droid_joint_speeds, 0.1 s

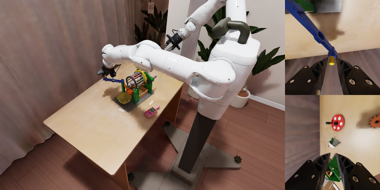R joints 59 -53 -108 -103 -139 26 4, 469 -319 221, 56 36 -75, -76 -14 -64, 17. L joints -7 -84 57 -37 32 -36 -4, 698 128 158, 50 -10 -86, 18 98 -1, 26. Camera -54 745 856, 41 -59 -69, -82 -57 0

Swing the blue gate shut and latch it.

[0.00, 0.00, 0.00, 0.00, 0.00, 0.00, 0.00, 0.81, 0.00, 0.00, 0.00, 0.00, 0.01, 0.00, 0.00, 0.75]
